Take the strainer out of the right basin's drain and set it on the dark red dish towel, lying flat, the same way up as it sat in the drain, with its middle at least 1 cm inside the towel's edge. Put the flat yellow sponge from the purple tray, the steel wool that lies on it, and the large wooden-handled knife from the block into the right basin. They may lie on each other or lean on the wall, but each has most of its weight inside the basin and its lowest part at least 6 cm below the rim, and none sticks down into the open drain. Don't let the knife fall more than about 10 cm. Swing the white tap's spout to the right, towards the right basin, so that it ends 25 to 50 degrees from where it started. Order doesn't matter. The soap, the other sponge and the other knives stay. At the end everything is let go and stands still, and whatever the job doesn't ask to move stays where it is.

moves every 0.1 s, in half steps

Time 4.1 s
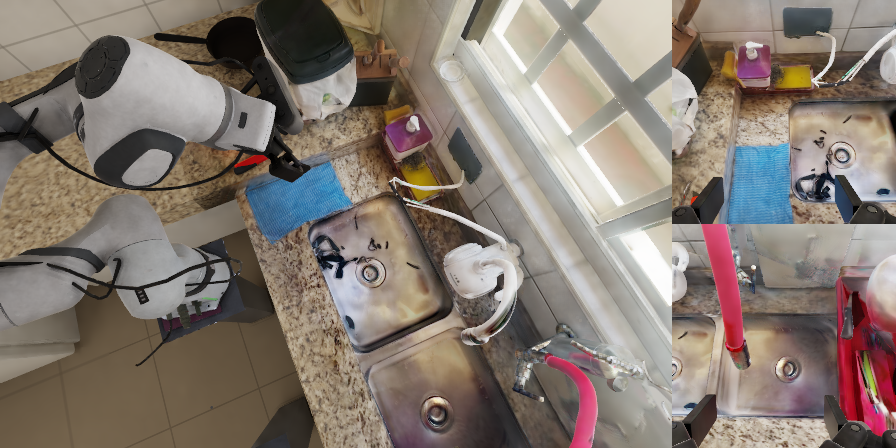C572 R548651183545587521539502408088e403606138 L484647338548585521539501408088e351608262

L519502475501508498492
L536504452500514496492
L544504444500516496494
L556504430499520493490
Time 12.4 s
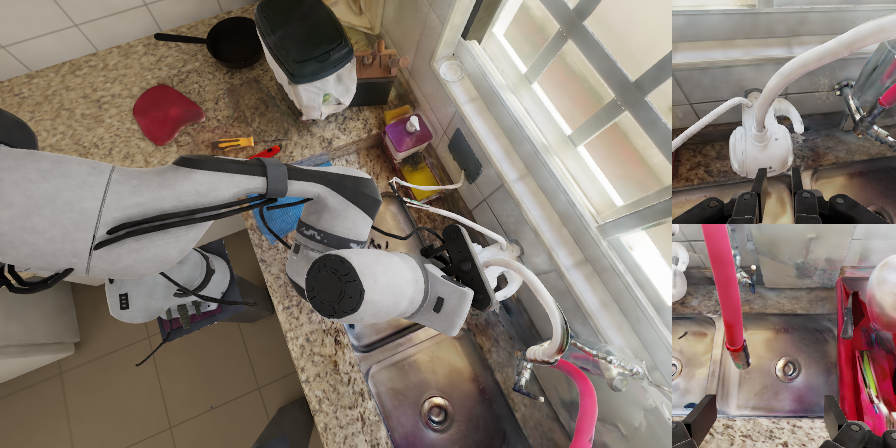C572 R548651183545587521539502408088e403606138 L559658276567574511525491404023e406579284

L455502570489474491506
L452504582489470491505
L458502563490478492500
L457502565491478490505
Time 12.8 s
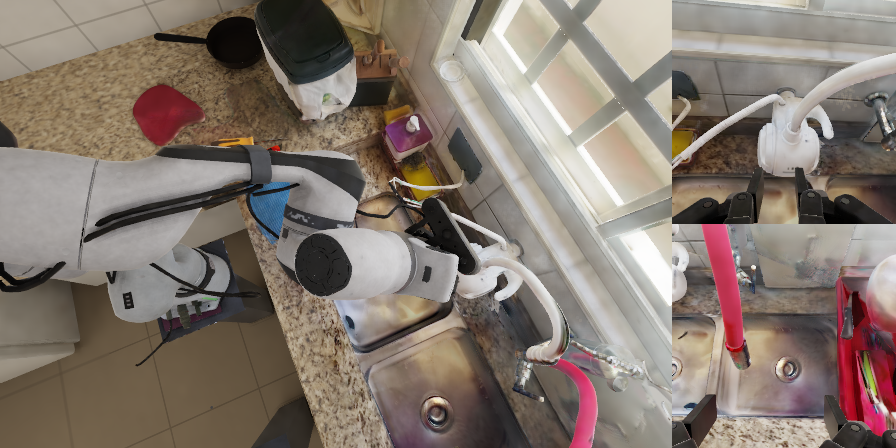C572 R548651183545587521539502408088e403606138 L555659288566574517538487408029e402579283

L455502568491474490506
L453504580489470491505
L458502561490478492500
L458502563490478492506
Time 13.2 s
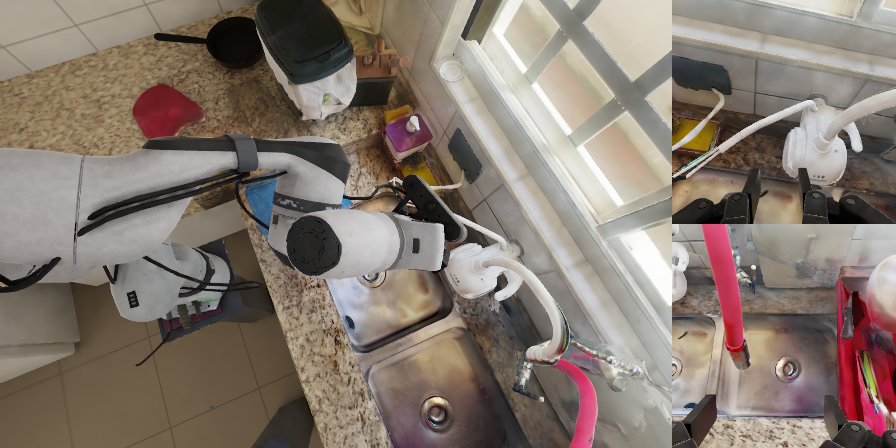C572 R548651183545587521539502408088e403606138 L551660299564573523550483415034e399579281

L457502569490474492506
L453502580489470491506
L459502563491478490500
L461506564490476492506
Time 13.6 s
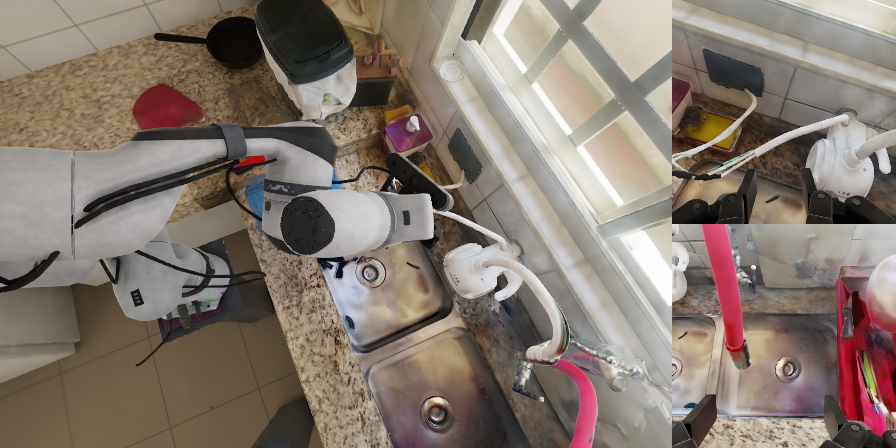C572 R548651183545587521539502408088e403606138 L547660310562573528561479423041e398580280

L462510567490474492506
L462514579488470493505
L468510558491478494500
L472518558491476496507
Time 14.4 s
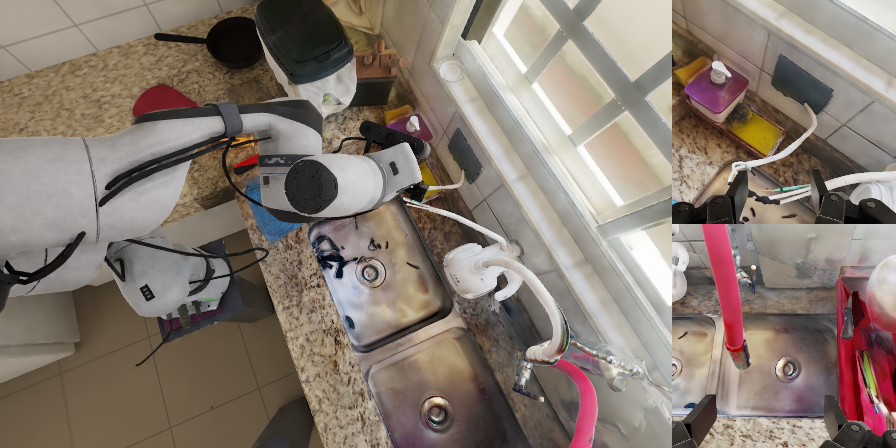C572 R548651183545587521539502408088e403606138 L540667333552576538580472446059e402579279

L508560577486468507508
L515544554489478506500
L523548550488480508509
L527554550487478510509
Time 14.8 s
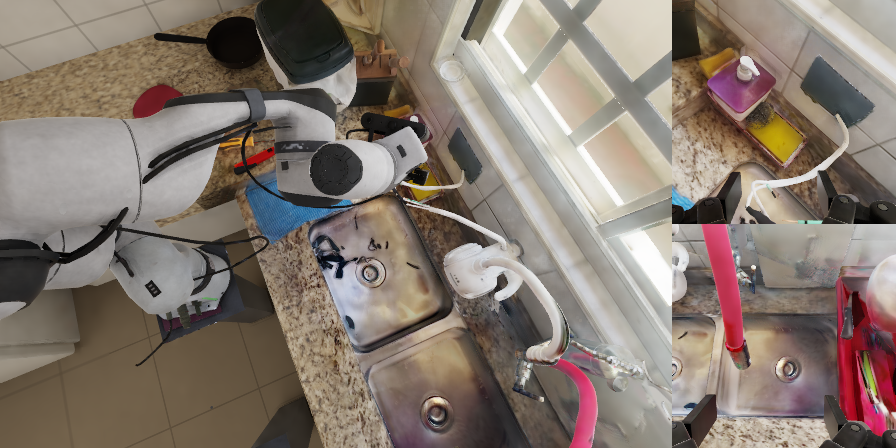C572 R548651183545587521539502408088e403606138 L541674342544580540587473459068e411579283

L531564558487476510507
L529554546488480508500
L533560546488482508508
L536564549487480510508
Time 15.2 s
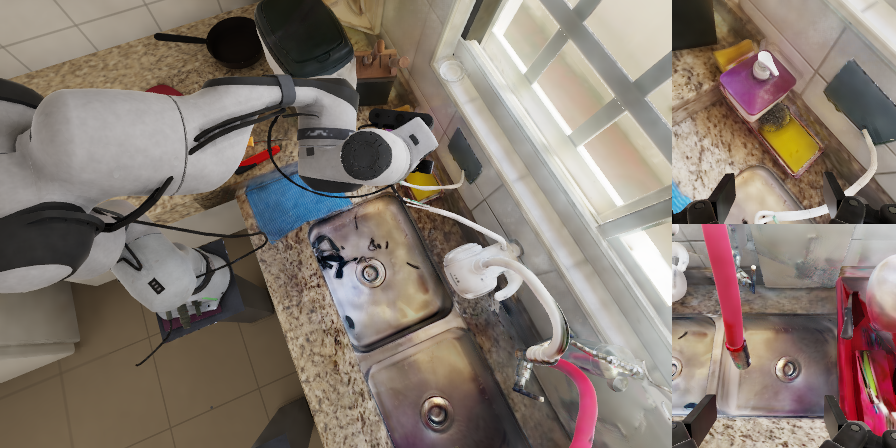C572 R548651183545587521539502408088e403606138 L544683350535585541593476471077e420580292

L539570552487478512507
L535558542487482510500
L537564541489484511508
L539568542490484509508
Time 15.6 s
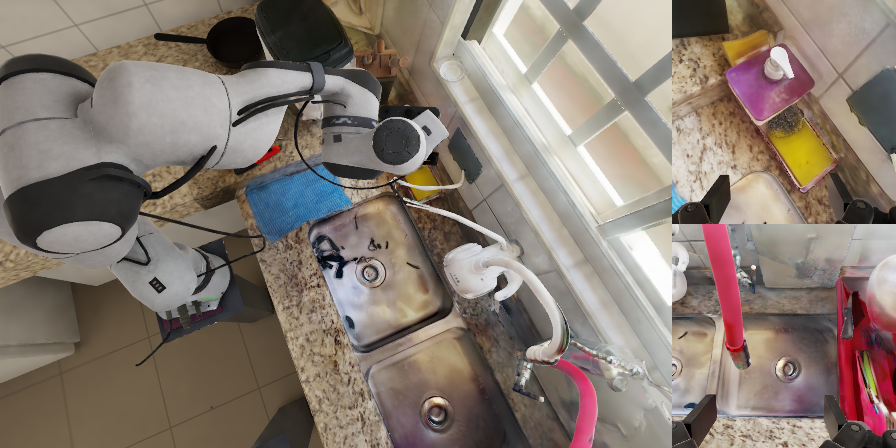C572 R548651183545587521539502408088e403606138 L547692357525589539596481481083e429583302

L540576544491482511508
L534564538493486508500
L538570535494488509500
L539576533497488507500
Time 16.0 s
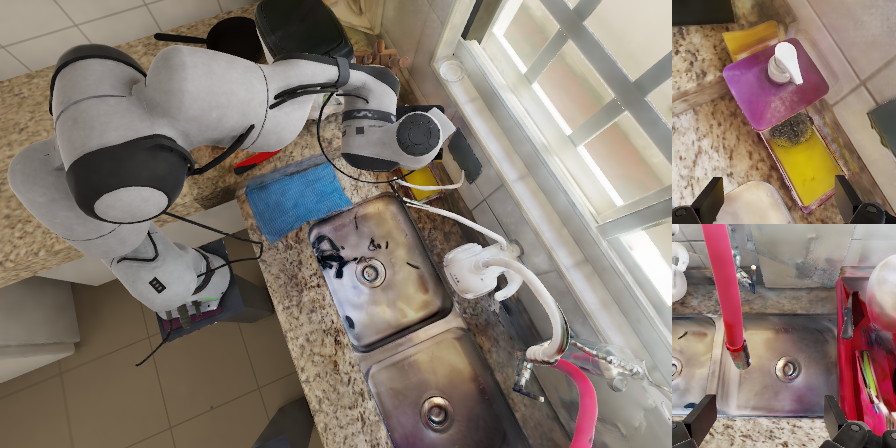C572 R548651183545587521539502408088e403606138 L551701363518591538598485490088e438588311

L539580531499488508500
L537570521501492507500
L536564519501494507500
L531556515502494505500
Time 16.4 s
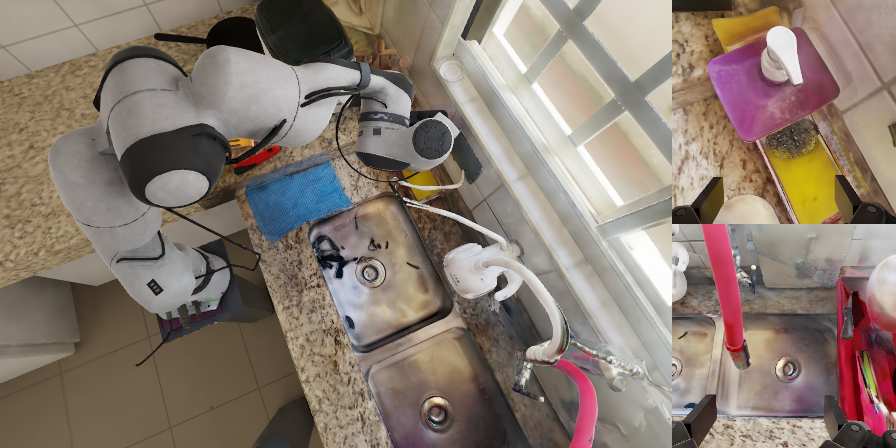C572 R548651183545587521539502408088e403606138 L554711367513592538599488495088e446593316

L527546513502496505500
L523540512503496503500
L520534508
L517528507503498503500
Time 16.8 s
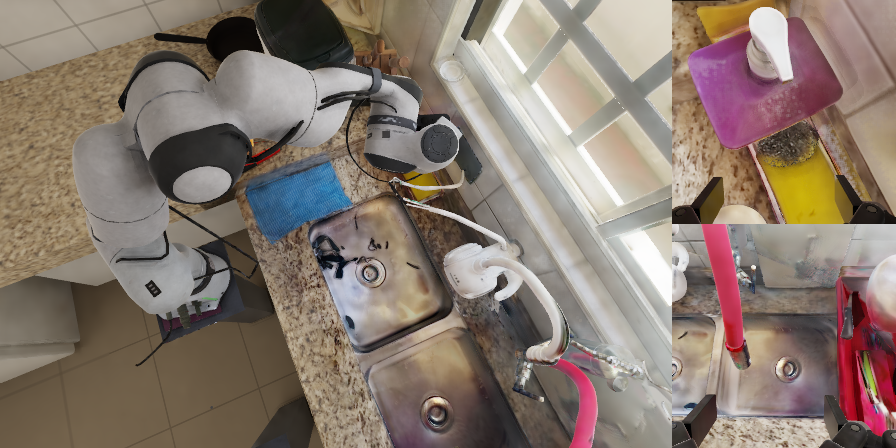C572 R548651183545587521539502408088e403606138 L558718369511592539599489498088e451598320

L514524503
L514520503
L512520503503500503500
L511520504
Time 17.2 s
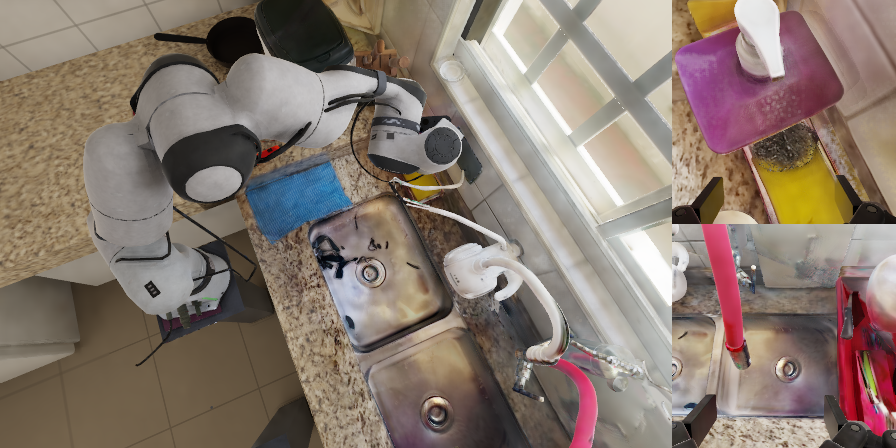C572 R548651183545587521539502408088e403606138 L559721370509592539600490499088e453601321

L508516501
L507510499
L505506498
L503502497
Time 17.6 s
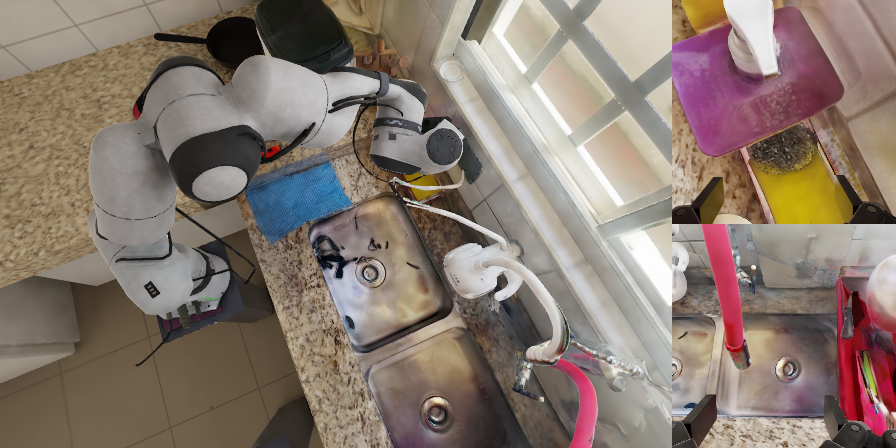C572 R548651183545587521539502408088e403606138 L560722371509592539600491499088e454602321

L503502497
L501502496
L501502496
L501502496
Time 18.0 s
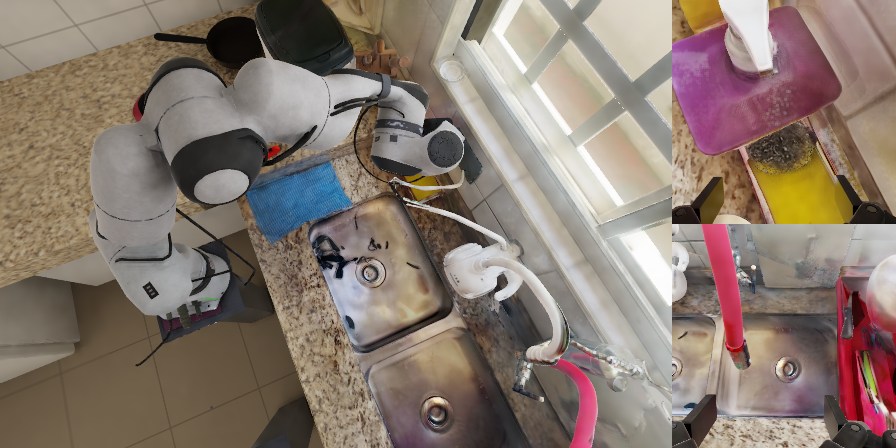C572 R548651183545587521539502408088e403606138 L560722371509591540600491499088e455602320

hold
hold
hold
hold
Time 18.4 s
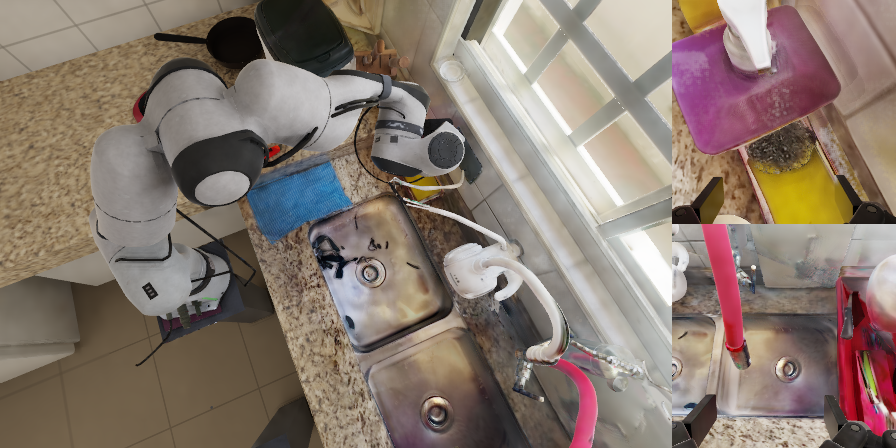C572 R548651183545587521539502408088e403606138 L560722371508591540600491498088e455602320

hold
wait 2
L503514510501490498500
L504528521501480496500
L506538528504474495500
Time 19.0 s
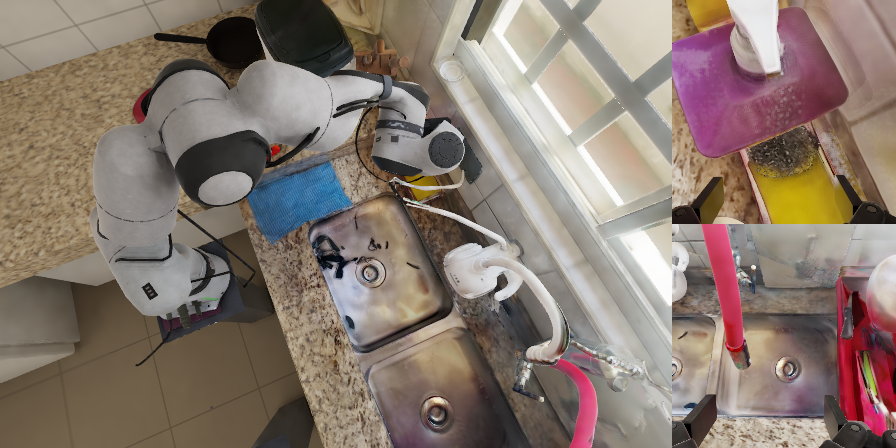C572 R548651183545587521539502408088e403606138 L560724372507591541599490504088e457603321

L509546532504474495500
L510542528504480495500
L512538524503488497500
L511532522503494499500
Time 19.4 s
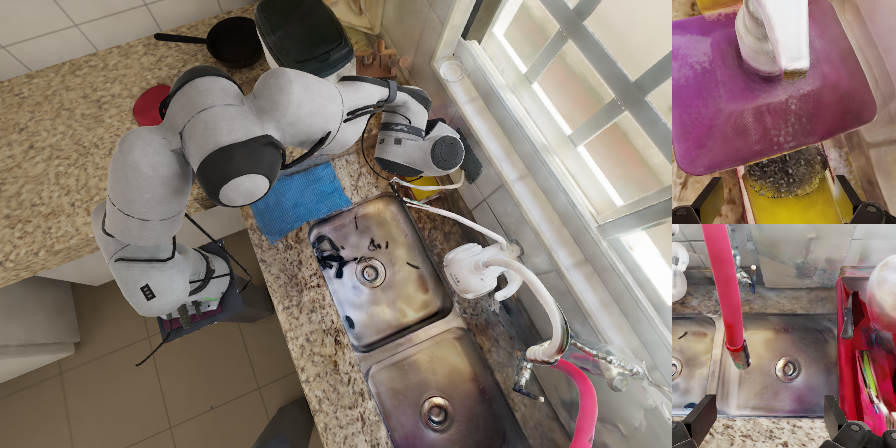C572 R548651183545587521539502408088e403606138 L560730376504590542598489514088e460608322

L510526519
L507518514
L508516512
L507514509
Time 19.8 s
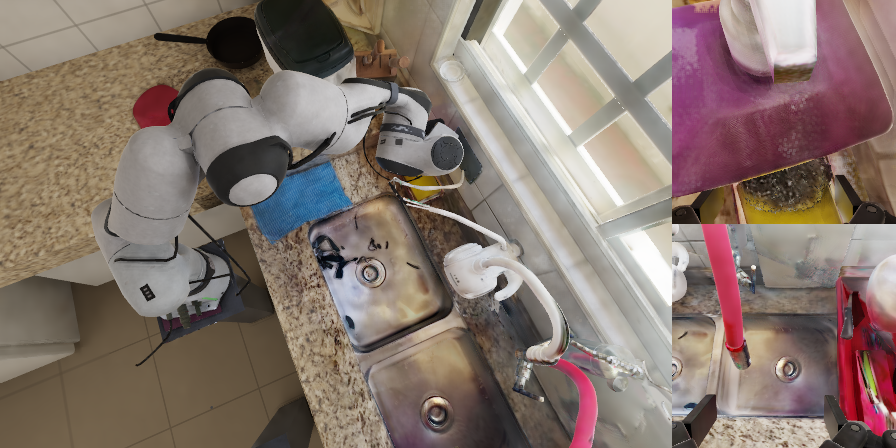C572 R548651183545587521539502408088e403606138 L560734378503590543598489515088e462610323

L507514509
L507516509
L509516510
L508512507
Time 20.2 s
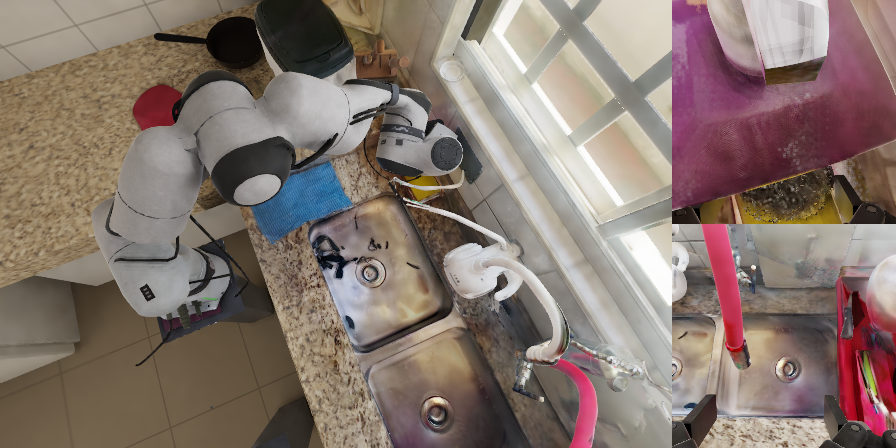C572 R548651183545587521539502408088e403606138 L560736379503590543598490515088e463612324

L509508506
L507504503
L508502501
L508502501501502496460
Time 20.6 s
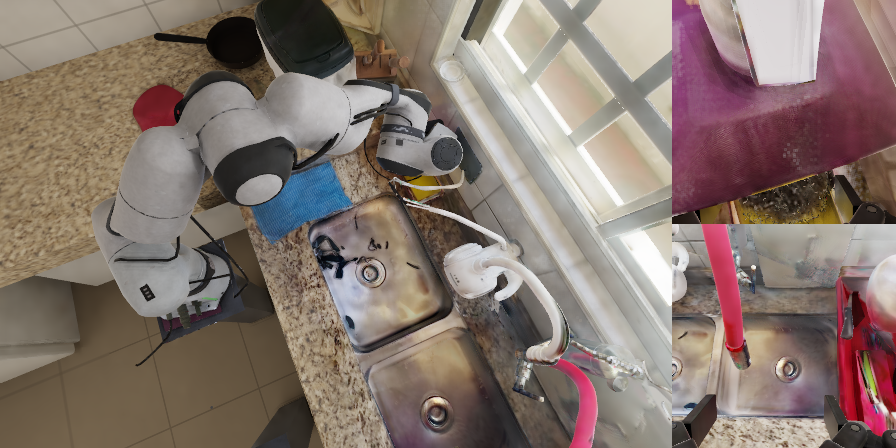C572 R548651183545587521539502408088e403606138 L560736379503590543598490515087e463612324

L508502501501502496460
L506502500500502496460
L502504501499500497460
L499506502499500497460
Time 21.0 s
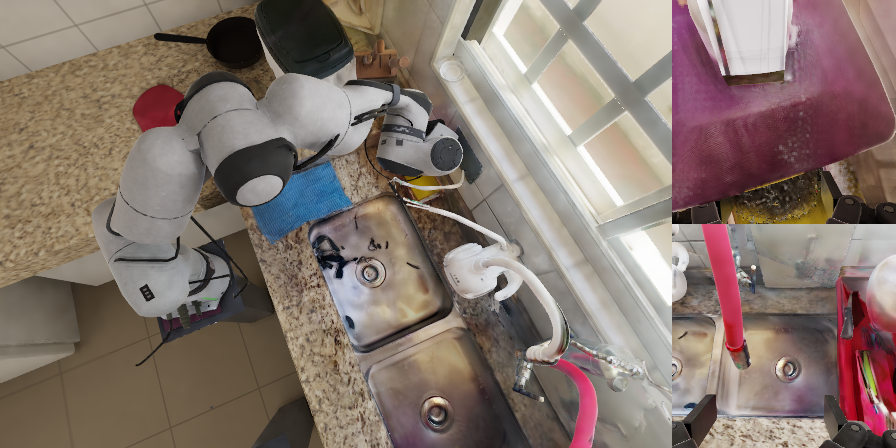C572 R548651183545587521539502408088e403606138 L562736379504590544598488515070e464612324

L497506501498500499460
L496506499500500500460
L496504499
L496504499
L496504499
L496504499
L496504499
L496504499
L496504499
L496504499
L496504499
L496504499
L496504499
L496504499
L496504499
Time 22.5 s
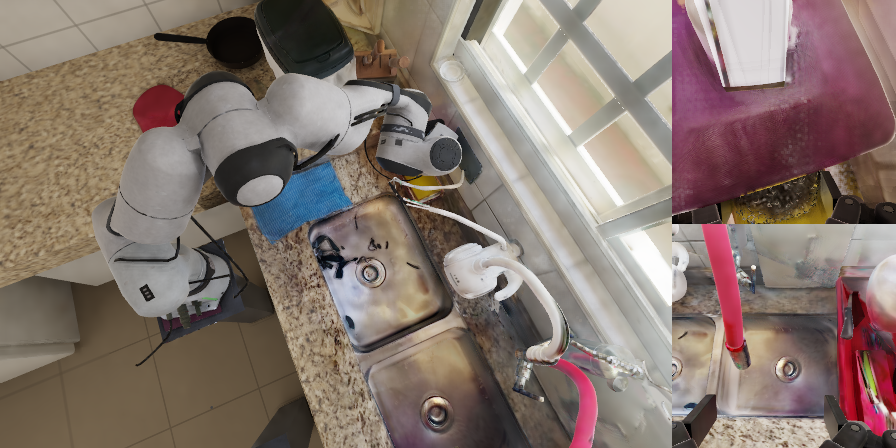C572 R548651183545587521539502408088e403606138 L562736380505590544598488514069e463612324

L496504499
L496504499
L496504499
L496504499
L495492491
L493480486
L489468478
L487458473
L487446469
L486436464
L486442471498498499460
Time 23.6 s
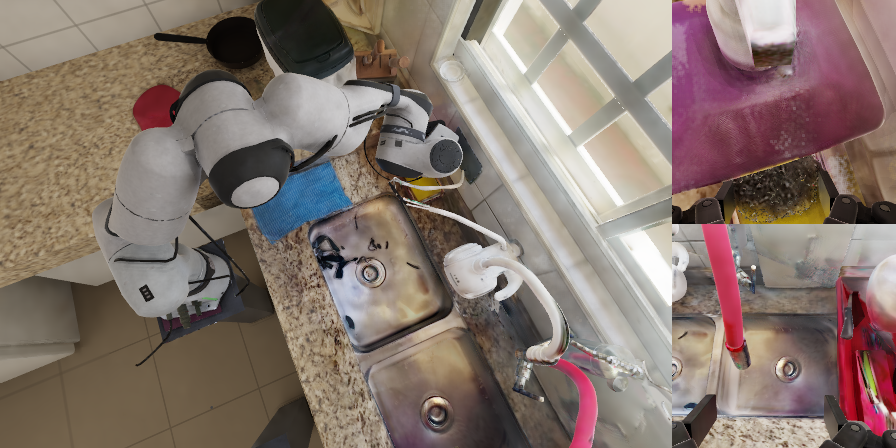C572 R548651183545587521539502408088e403606138 L562733377505590544598488513066e463610322

L486450475497498501460
L488458482497498501460
L488464487497498501460
L490466487
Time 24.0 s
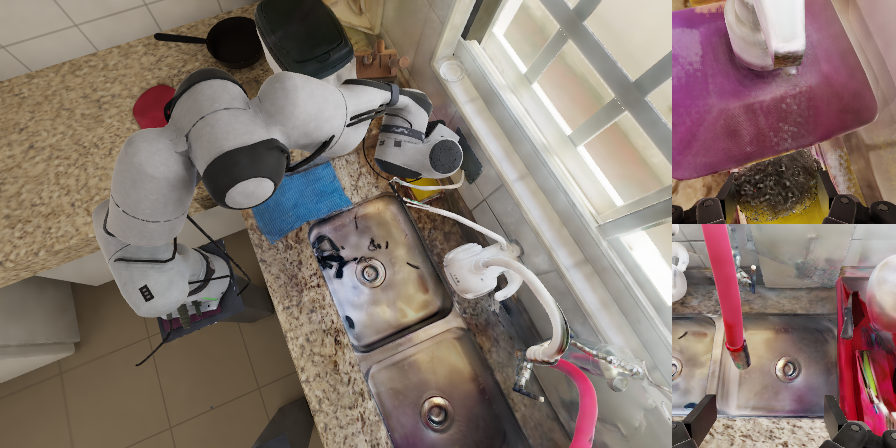C572 R548651183545587521539502408088e403606138 L561732376506590544598487514065e461608321

L492466488
L493468491
L491476494
L493488497
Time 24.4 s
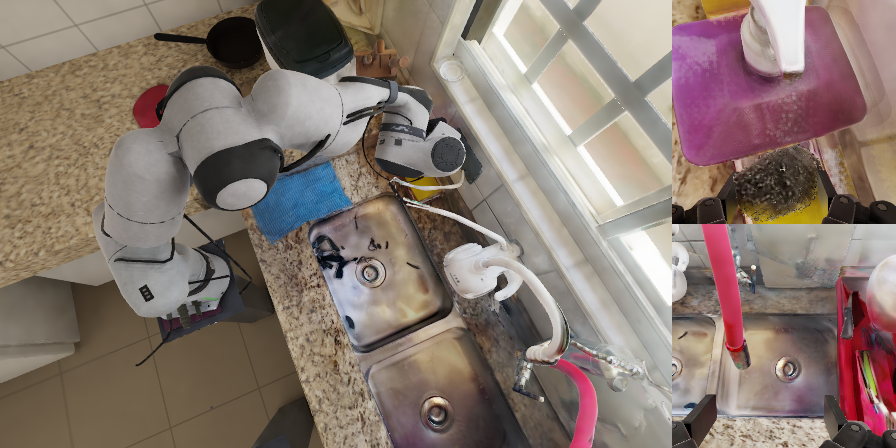C572 R548651183545587521539502408088e403606138 L561728375506590543598487515064e460606320

L494498500
L497506501
L501508503
L503506503
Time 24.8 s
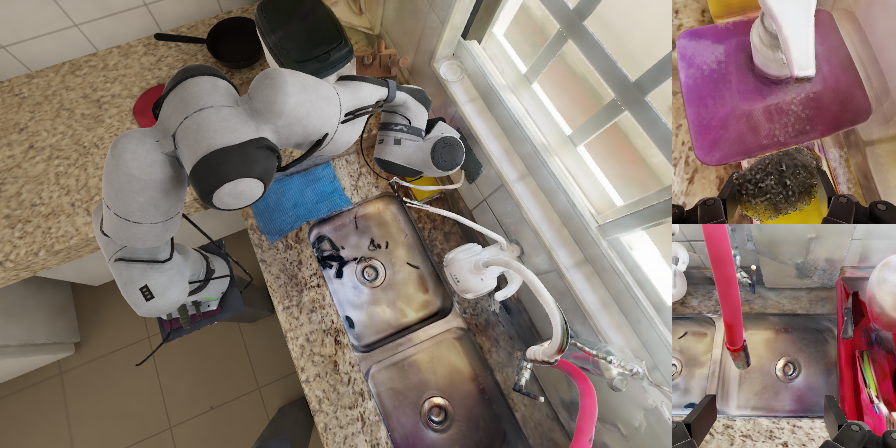C572 R548651183545587521539502408088e403606138 L559727375505590543598488514064e459605320

L506504502
L506504500
L506504500
L506504500
L506504502
L506504502
L506504502
L507502503
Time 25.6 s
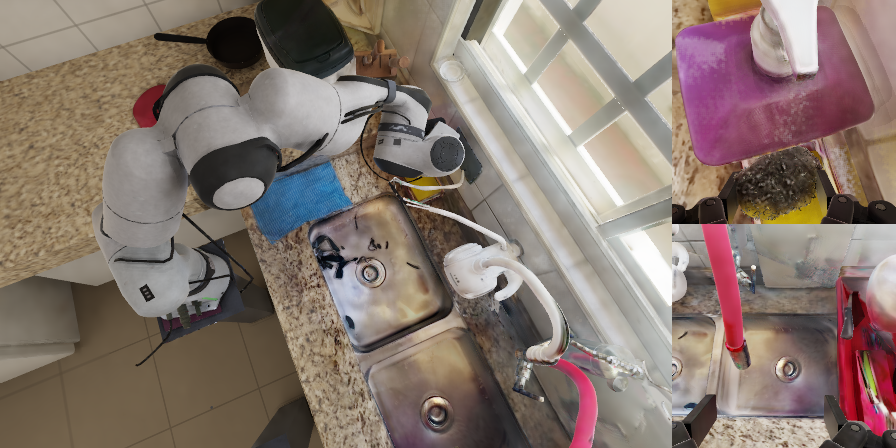C572 R548651183545587521539502408088e403606138 L559728374504590543598488514063e459605320

L507500503
L507498503
L506500502
hold
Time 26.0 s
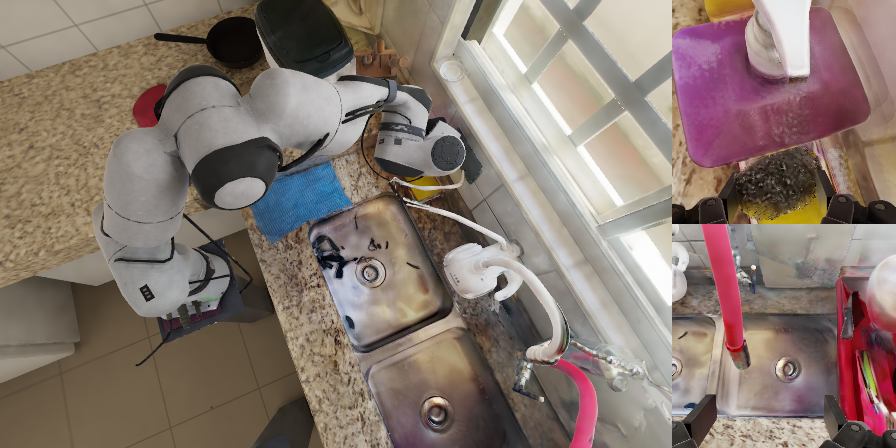C572 R548651183545587521539502408088e403606138 L560727375505590543598488514063e459606320

hold
hold
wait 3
L495464485499508497490
L491430473496516494490
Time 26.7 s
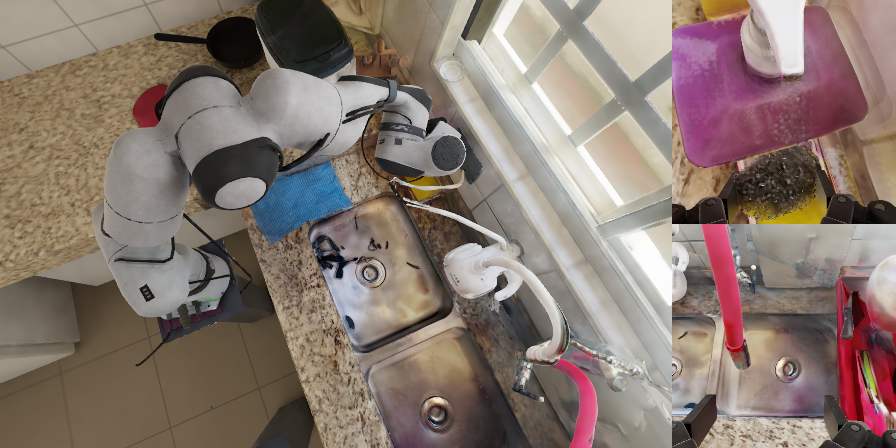C572 R548651183545587521539502408088e403606138 L561727374506590543598488513062e458605320

L483386457493526491490
L468354446492532488490
L451338439494534489490
L446380452497524492490
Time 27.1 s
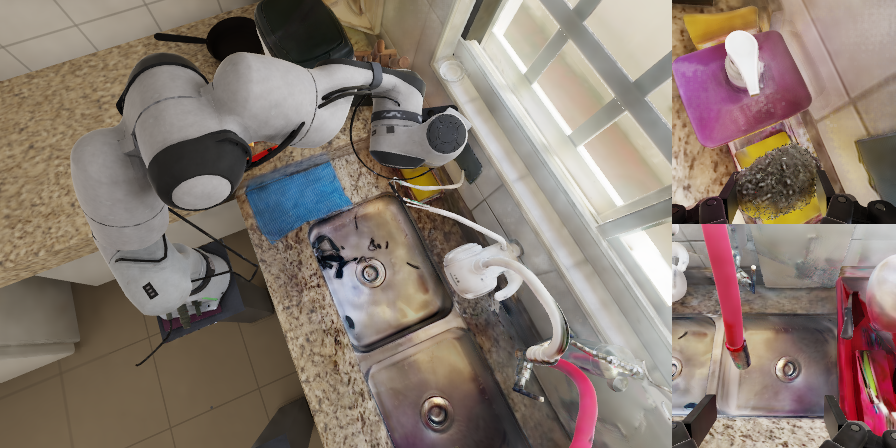C572 R548651183545587521539502408088e403606138 L563708368517591537598482500062e450596316

L441384448497526492490
L441392431500528496490
L443384417501534496490
L439384396509534499490
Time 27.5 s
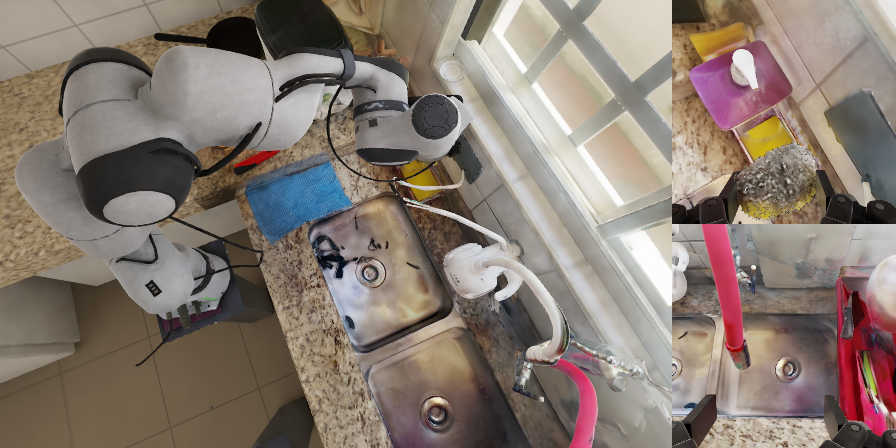C572 R548651183545587521539502408088e403606138 L560691359525591532597479486062e438587308

L436388381516532504490
L434412385519528507490
L432436395520522510460
L435452405519520512460
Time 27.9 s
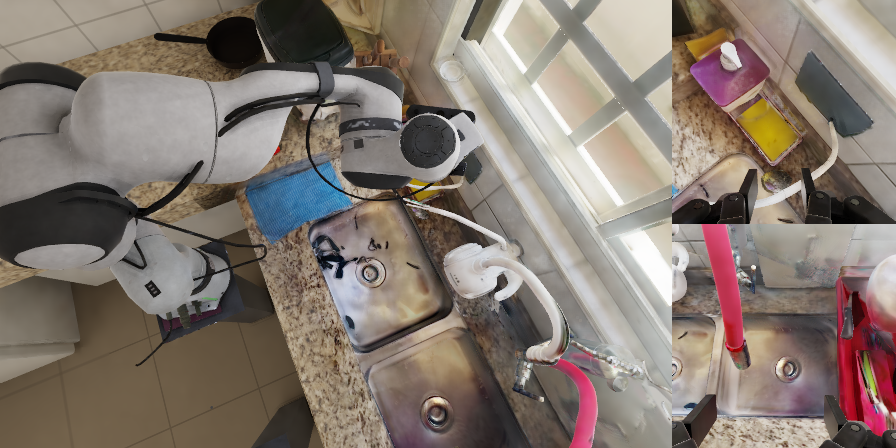C572 R548651183545587521539502408088e403606138 L557677344529589535594480471039e428581297

L443472434513514512461
L500500500500500500470
L500500500500500500479
L501508509500498500489
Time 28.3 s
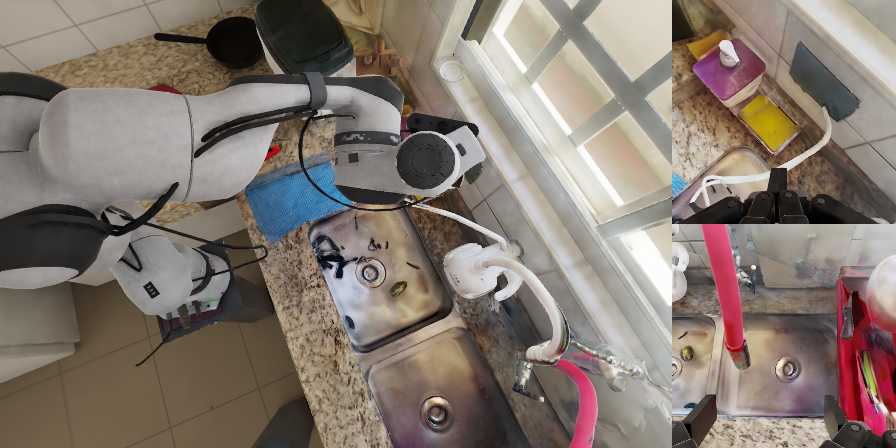C572 R548651183545587521539502408088e403606138 L555673337530588536592483466001e424580292

L500506500
hold
hold
hold
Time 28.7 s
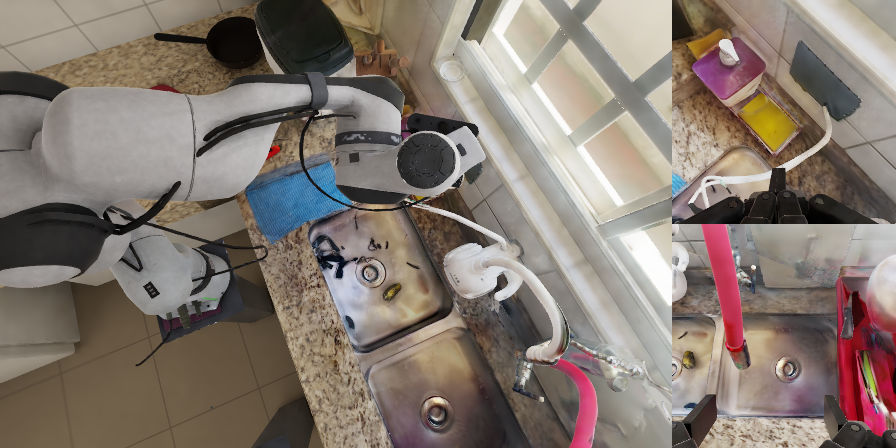C572 R548651183545587521539502408088e403606138 L555674337529588536592483466000e424580292

hold
L484500474502510505540
L469496449503520510540
L466496450503518510540
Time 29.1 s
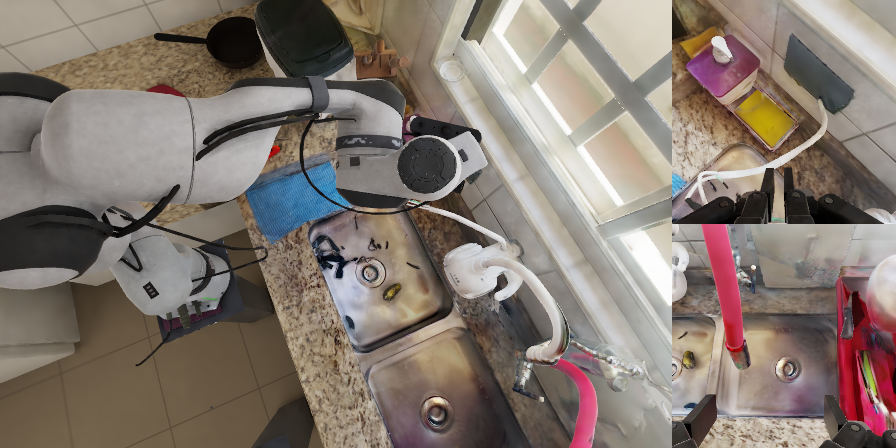C572 R548651183545587521539502408088e403606138 L555674333530589535591485461015e423580291

L449494439503520514533
L437492432506524517524
L430492427505526519515
L428504422506526517492
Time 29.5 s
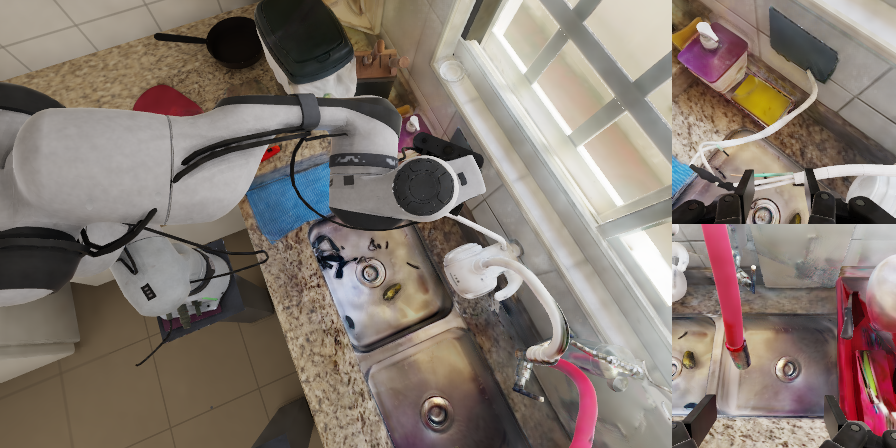C572 R548651183545587521539502408088e403606138 L551673323529590533586491449043e420580288

L429518420504526517485
L430530422503524519488
L438548430502520516507
L448560436498518514510
